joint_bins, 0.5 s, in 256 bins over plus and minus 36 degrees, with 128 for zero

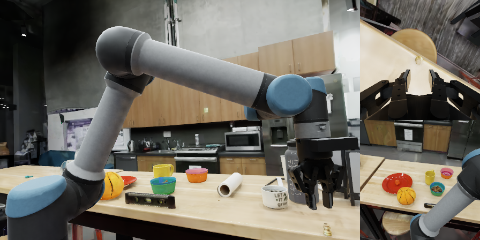R joints -252 -61 85 -114 -90 77, 328 -593 75, 0 0 -100, -50 86 0, 32. Camera -287 -539 274, 89 45 5, 46 -89 -8

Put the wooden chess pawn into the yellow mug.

126 133 131 120 128 126 87
